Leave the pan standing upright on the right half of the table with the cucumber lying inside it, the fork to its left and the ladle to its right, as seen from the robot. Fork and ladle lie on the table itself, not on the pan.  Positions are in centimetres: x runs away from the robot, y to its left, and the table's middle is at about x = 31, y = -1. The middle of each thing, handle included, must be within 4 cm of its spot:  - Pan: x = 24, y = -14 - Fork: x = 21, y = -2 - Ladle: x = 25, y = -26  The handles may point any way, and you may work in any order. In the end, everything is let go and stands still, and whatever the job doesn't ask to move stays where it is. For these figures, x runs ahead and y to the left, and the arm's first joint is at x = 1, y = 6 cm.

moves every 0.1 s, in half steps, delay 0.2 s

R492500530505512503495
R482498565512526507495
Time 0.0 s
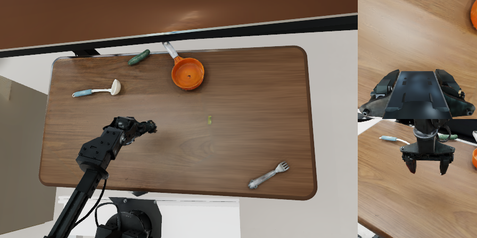C575 R449660274500598518406506466056

R483500559510518506500
R479500562511516504500
R479500575513526505500
R480502560510516503500
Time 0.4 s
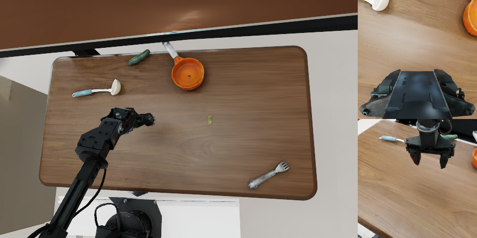C575 R448660280500598521403505478052

R480502560510516503500
R478500572514524503500
R480500560512514502500
R479502559511514501500
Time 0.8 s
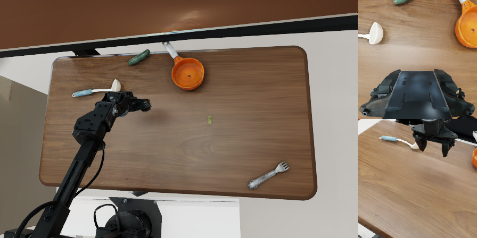C575 R445660294503596529400503499052

R477500574514526503500
R477502563512516502500
R479506559511516501500
R476506571513524501500
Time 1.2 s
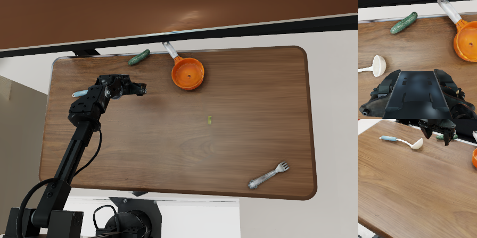C575 R443660304507594535401502514052

R477508558511514501500
R476512555509514500500
R479512559512520500500
R475516553509514500500
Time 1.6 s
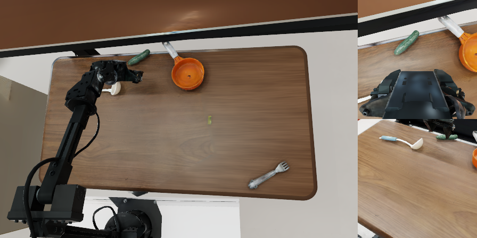C575 R440661316514591540405501530052

R479520538507510499500
R483520534507510499500
R484518528506508501500
R486512522503504502500
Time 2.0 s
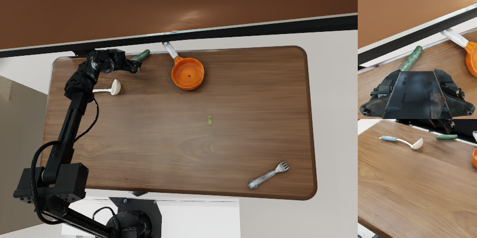C575 R438663324521588543409501542052

R487514516503504502500
R488516514503504502500
R487518511503502502500
R486516513506502501500
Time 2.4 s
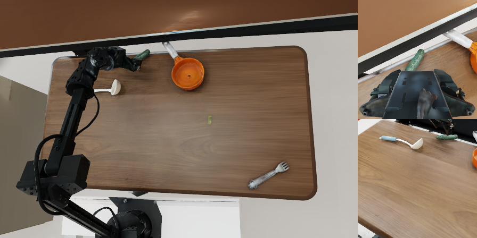C575 R438665327523587543411501546052

R486516513504502500500
R488518509
R489512508
R489504508
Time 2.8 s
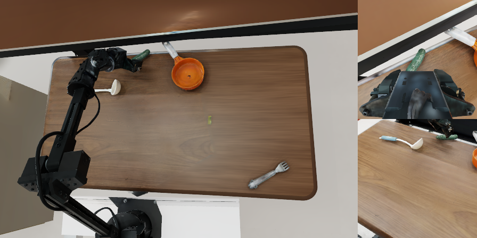C575 R438668327525586544413501549052

R491502509
R488502509
R489506508
R489504508
R490504506
R495500504
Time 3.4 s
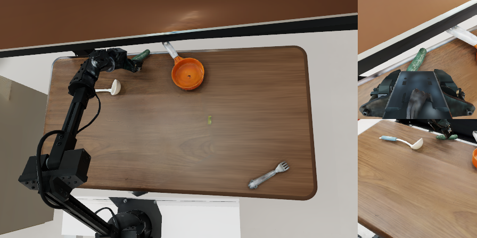C575 R437669328525586544413501549052

hold
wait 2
R504512505
R510522508
R513524505
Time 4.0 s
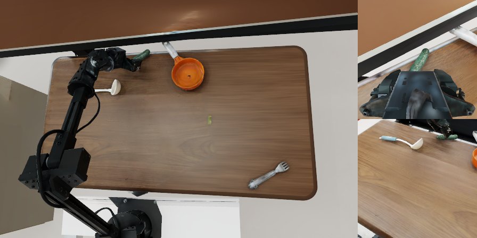C575 R436669329524586545412500548052

R515518506
R515514506
R515514506
R516514504
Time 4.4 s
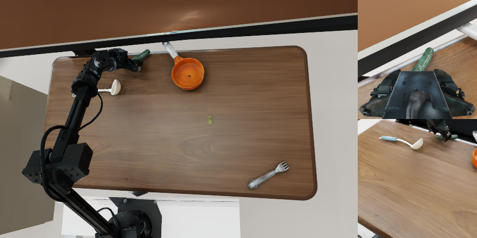C575 R436673330523586545412499547052

R519514504
R520510504
R520504502501504498460
R515500502501504498460
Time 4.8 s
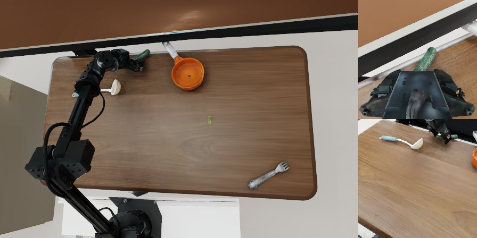C575 R436676331523586545411499546052

R514502499500504500463
R514502499500502500481
R512502500500502500486
R513502498498502499486
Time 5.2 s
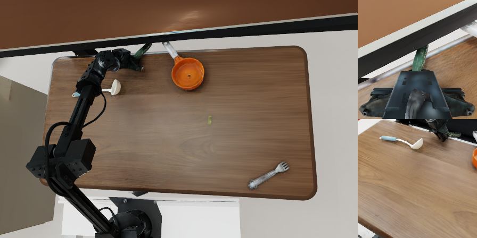C575 R437676331523586546411499546014

R510500499498502499486
R507500499
R504500497
hold
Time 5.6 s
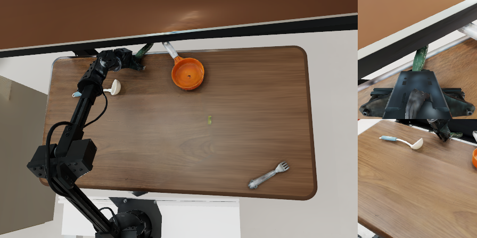C575 R438676331523586546412499547014

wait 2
R504492489
R505486475
R511482460
R515482449
R519490449
R518496455
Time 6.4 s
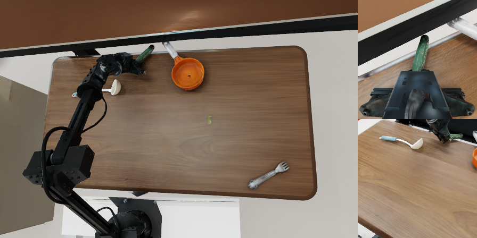C575 R439675326524586545412500547014

R517498461
R512496470
R505496482
R505498487
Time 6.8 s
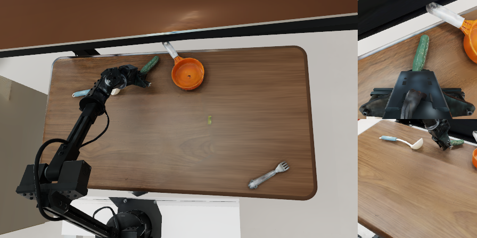C575 R443675318524586545412500547014

R506500485
R509502484
R508500486
R508502486
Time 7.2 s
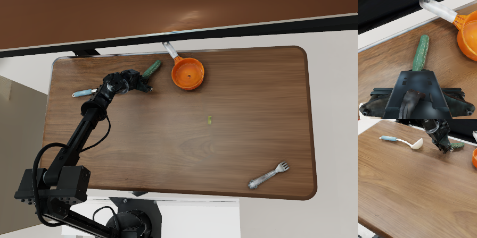C575 R444675315524586545412500547014

R506502485
R505500487
R502498492502500501530
R500498496502500501530
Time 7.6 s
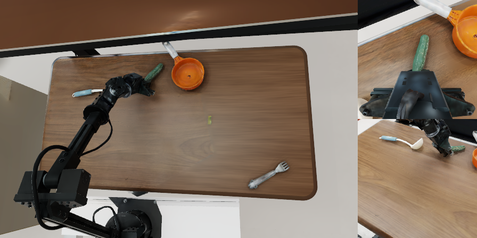C575 R446676313524586545412500548014

R499498497502500501523
R501498498500500500505
R501496498
hold
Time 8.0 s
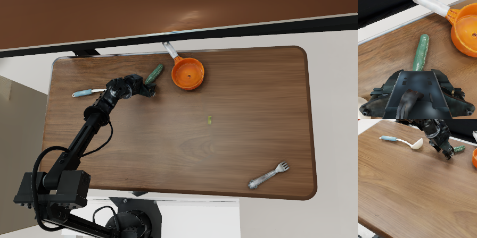C575 R446676312524586545412499548043

hold
hold
hold
hold
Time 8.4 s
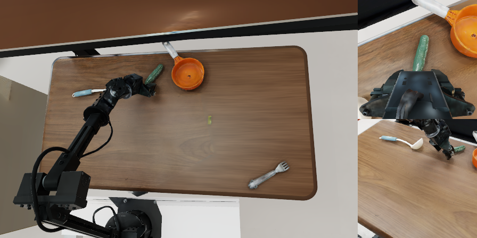C575 R446675312524586546412499548043

hold
R504500505489506508500
R509498509476512514500
R515494518472516517500
R513498521474516518500
R512502520474516518500
R513502521474514518500
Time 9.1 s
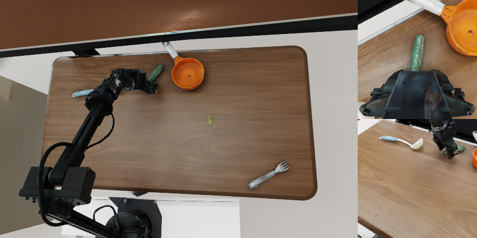C575 R448674313519594529416500555043

R512506520476512519500
R511506517481512517500
R508508511483510514500
R505510512488506509500
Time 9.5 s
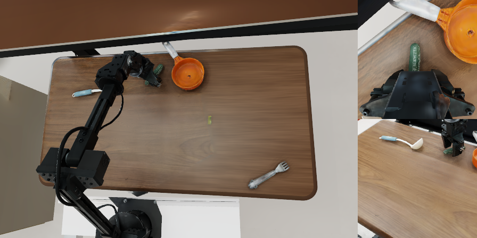C575 R451675316509599510422500563043

R503514511491504509500
R502516508491504509500
R502512505494502506500
R501506503498502503460
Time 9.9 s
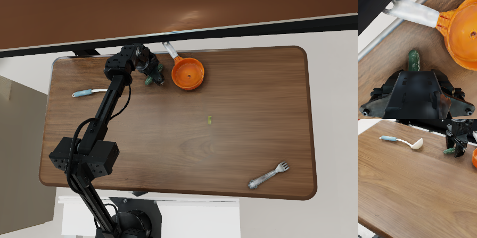C575 R452676318502600501426501567043

R499500502500500500460
R498500503500500500471
R498500503500500500483
R499502502499500502483
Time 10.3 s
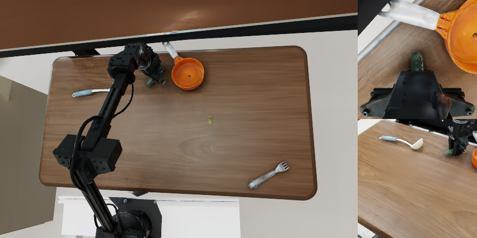C575 R452677318501600500426501568017

R499500502499500502483
hold
hold
hold
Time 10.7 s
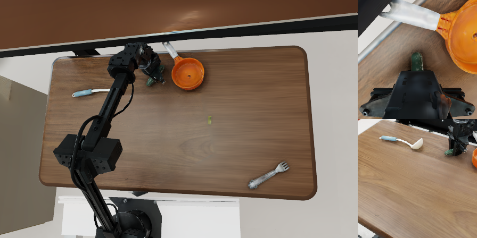C575 R452677318501600500426501568017

hold
R502474501500488500490
R505448498500476500490
R515444502503472499490
R524448502505472498490
R537460500503472499490
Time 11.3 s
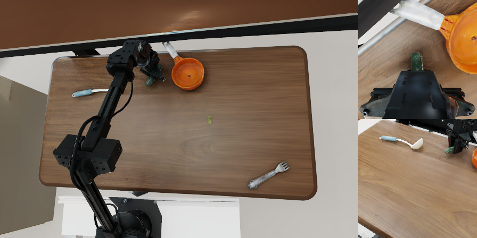C575 R452673318500600497419502558017

R543470497501470498490
R552478497503468499490
R555486496503468499490
R558492495501468498490
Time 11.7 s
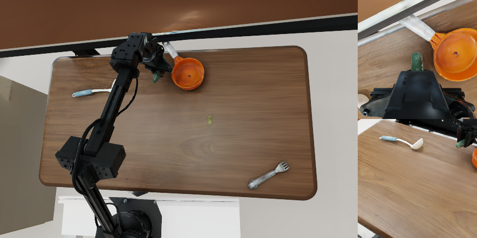C575 R459667317500600498407501537017

R550496496501470498490
R533500498501482498490
R528504495498486499490
R525502496500484500490
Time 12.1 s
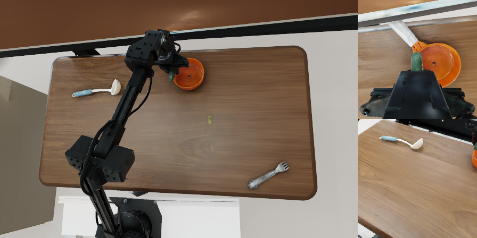C575 R468664317500600500401500515017

R525504496500486500490
R524502497499490497490
R519502499499492497490
R514506499500492500490
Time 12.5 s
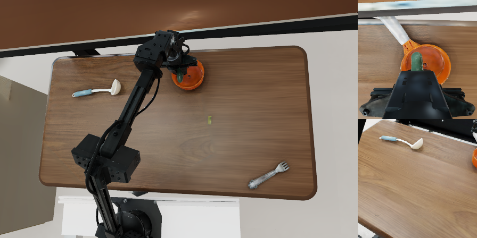C575 R473665316500600499400500504017

R511510497500492500490
R513512498499494497490
R510510499
R505508498
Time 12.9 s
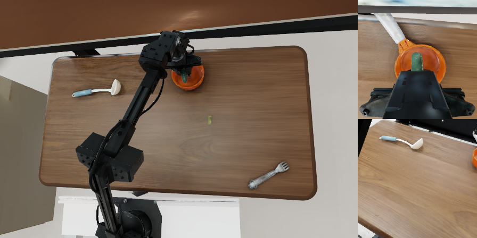C575 R475666316500600499400500498017

R503504499
R504502500
R504502500
hold
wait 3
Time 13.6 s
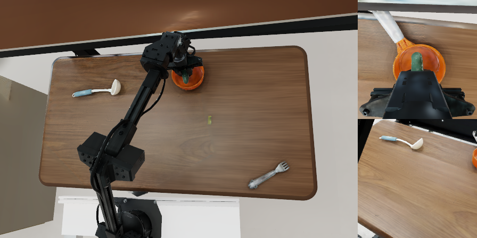C575 R475666316500600498400500497017

hold
R500514500
R500524500
R501526498
R497524496
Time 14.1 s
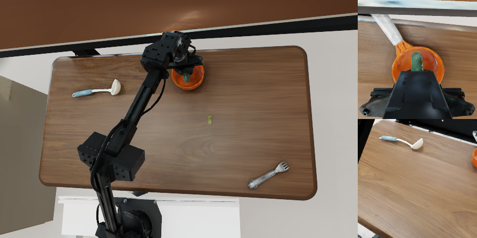C575 R476667317501600501400501497017

R499520497
R497518496
R500518496
R500520496
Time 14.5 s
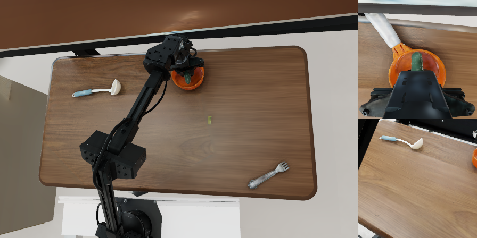C575 R476671317501600501400501497017

R497518496
R497512496499498502514
R499504497499498502513
R499504497497500501510
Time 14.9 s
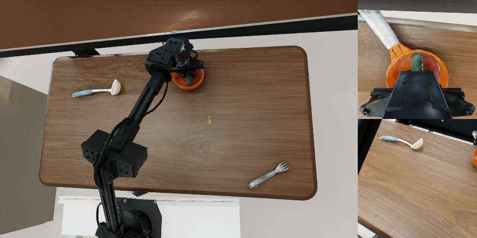C575 R476673317501600501400501496018

R499504497
R499502497
hold
hold
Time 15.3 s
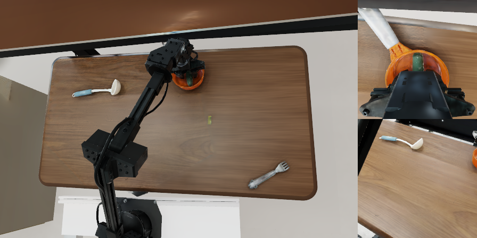C575 R476674317501600500400501496028

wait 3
R500468500507494499500
R499436502515490502500
R496436507522486501500
R490448513526484503500
R482472520523486504507
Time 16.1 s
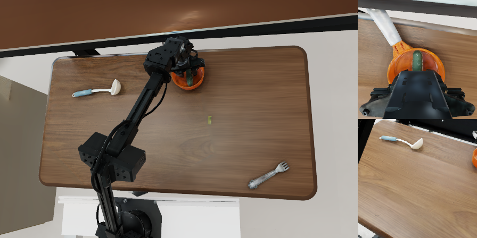C575 R476668317501600506400501490028

R478482527523486504507
R470490534527482506508
R466494536528480507505
R473496524518486505500
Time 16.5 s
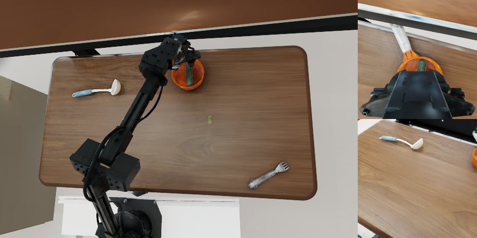C575 R474664320497598519402500481035

R476498519513488505500
R474498522516488504500
R476502519514490503500
R475504516511490504500
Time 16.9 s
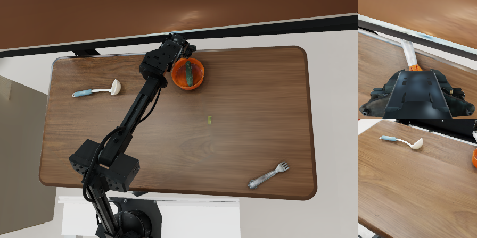C575 R471663325489593534404500470039

R480502512507492504500
R482504508505494503500
R483508509508494502500
R483514506507492504500
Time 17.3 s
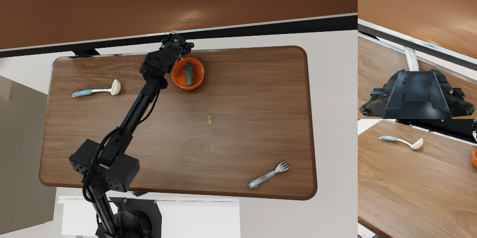C575 R469663327486591540406500466039

R482516508505492503500
R485512506
R487506502
R487502502
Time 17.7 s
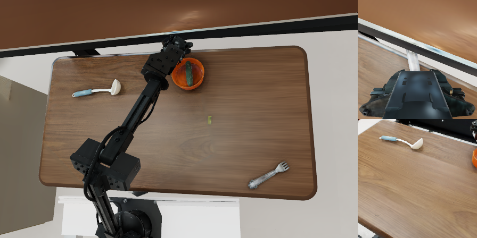C575 R468665329483588543407500462039

R489500503
R489500503
R487500502
R492500502
R492500502
R495498502
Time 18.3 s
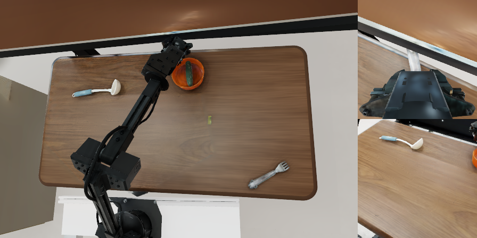C575 R468666329482588543407500462039

hold
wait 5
R498512503
R496522507
R493526508
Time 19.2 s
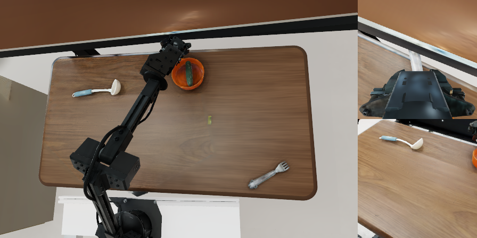C575 R467666329482588544408500462039

R494524506
R497516505
R499514506
R497516505
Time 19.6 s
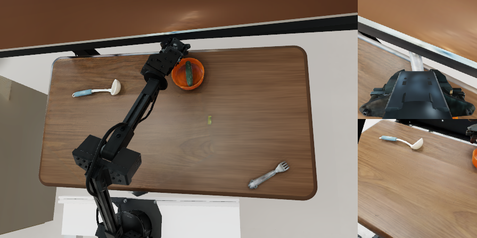C575 R466670330482588543408500462039

R498516508
R496512507
R498506503500500500460
R499502502500500500460
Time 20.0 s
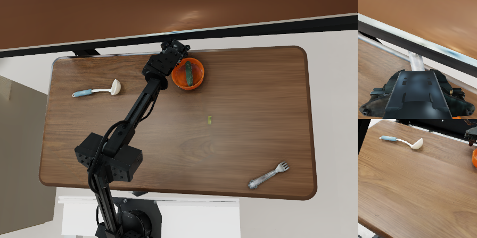C575 R465673331482589543408500462039

R501502503500500500475
R501498503502500501482
R499500502500500500482
R502502501500500500482
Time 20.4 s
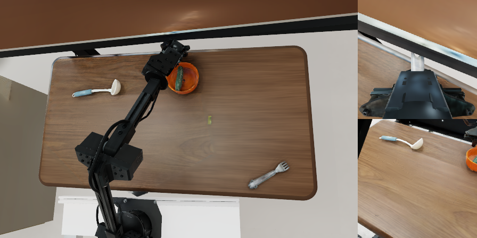C575 R465673331482588543408500461018

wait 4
R516496475500504500490
R531488449500508500490
R525488450499508502490
R540480449500520500490
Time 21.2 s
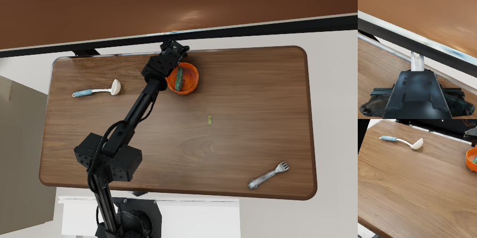C575 R464673329482588543408500460018

R545472443500528500490
R543464444503526499490
R545464445504528497490
R546470438503530499490
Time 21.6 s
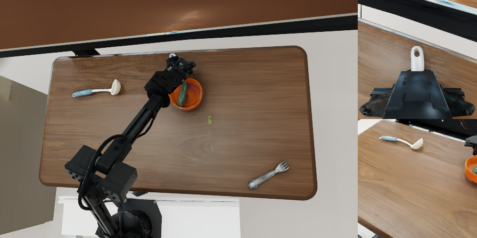C575 R470672319485589543404498471018

R543472444503528499490
R545476440501530498490
R545478436503530499490
R542482441502528497490
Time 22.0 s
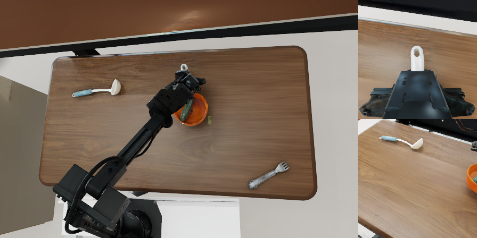C575 R477668308493588546401497490018

R544486442502530497490
R542490436501528498490
R540492440501526498490
R541498443502528497490
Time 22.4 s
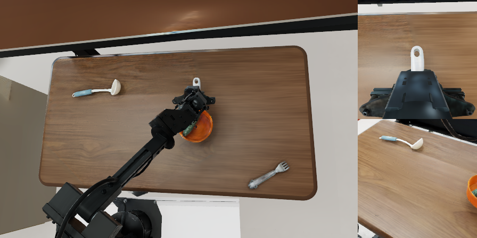C575 R484666297502588547400498509018

R538502443501526498490
R533502450501522498490
R529506461503520499490
R521510470501516498490
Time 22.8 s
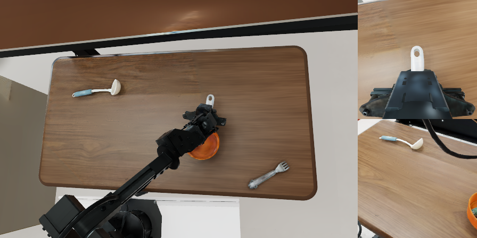C575 R490667288509589545403498524018

R517510473501512498490
R510506483502508501490
R510508487502506501490
R508510490
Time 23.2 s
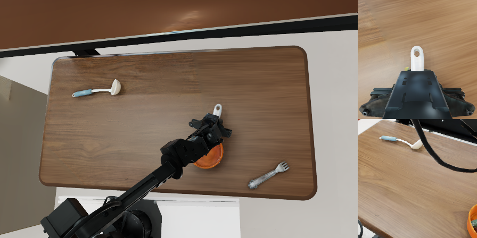C575 R494670282515588544405499533018

R508512490500506500490
R508514490
R508512490
R506512490
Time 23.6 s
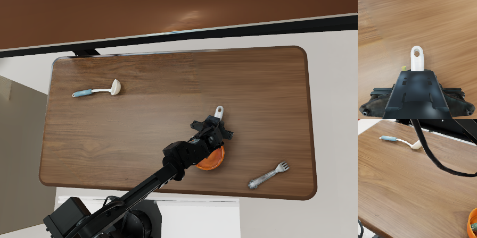C575 R495672281516588545406499534018

R505508491500504500516
R504502493500504500516
R504502493500504500512
R505500491
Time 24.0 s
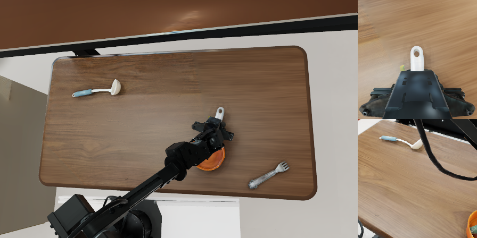C575 R495673281516588545406499535026

R504500493
R504500493
R503500495
R502500497
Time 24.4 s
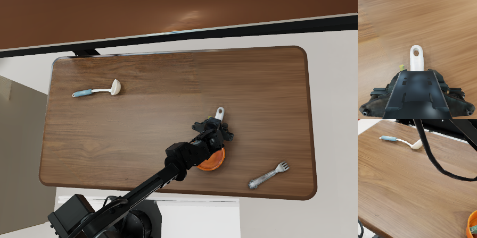C575 R495674281516588545406500535032

hold
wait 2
R500456500
R500414500
R505430503490506501500
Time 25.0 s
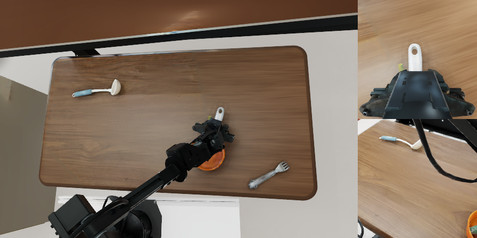C575 R495673280516588544407498537032

R513466505479516504500
R519488506474516510500
R528494511472516514500
R537496511471516516500
